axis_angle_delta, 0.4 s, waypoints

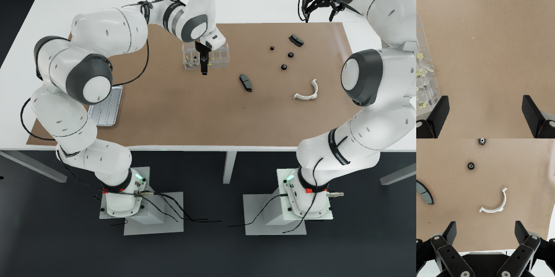R 520 -410 337, -6 -6 -100, -3 -100 6, 87. L 451 37 163, 0 1 -100, -100 2 0, 87. Camera -302 3 987, 43 2 -90, 1 -100 -2

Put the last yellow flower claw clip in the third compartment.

right gripper: 8.8
left position: -1.7 0.6 0.8; rotation: -0.15 -0.04 0.99 5.1; gripper: 8.8
